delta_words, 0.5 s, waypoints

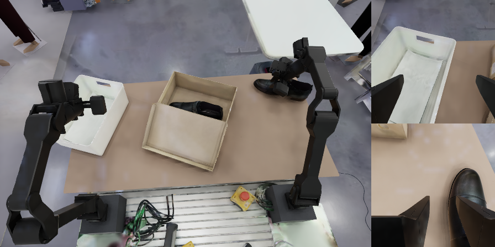R 390 773 647, -36 91 23, 33 -11 94, 30. L -376 616 444, -2 64 77, 100 -1 4, 86. Camera 902, -2 87 49, 100 2 0

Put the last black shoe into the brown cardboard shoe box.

R right 149 down 12 near 6 tipaway 5 cw 3 tipright 4 close 1 L right 0 open 1
